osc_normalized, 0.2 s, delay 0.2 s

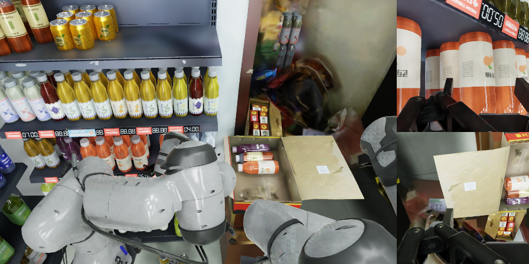R 289 -540 403, 47 2 -88, -4 100 0, 89. L 436 246 104, 49 73 -48, -82 57 3, 79. Camera -314 -95 1022, 73 12 -68, 17 -99 0

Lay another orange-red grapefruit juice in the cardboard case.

[0.000, 0.000, 0.000, 0.000, 0.000, 0.000, -1.00, -0.001, -0.002, -0.001, -0.004, 0.000, -0.002, -0.78]
